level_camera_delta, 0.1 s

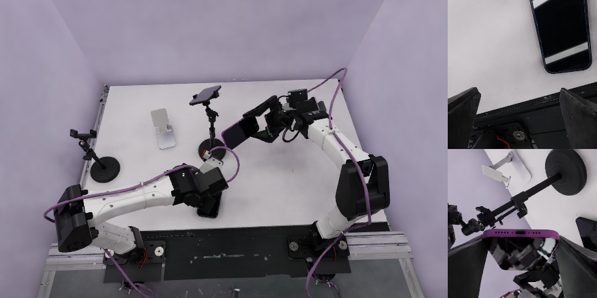R 89 761 561, -68 58 44, 36 79 -50, 71. L -109 836 332, -3 86 51, 87 27 -40, 86. Camera 963, -1 85 52, 100 1 0

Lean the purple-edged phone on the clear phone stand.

R464496479501495490459 L477461520512514516501
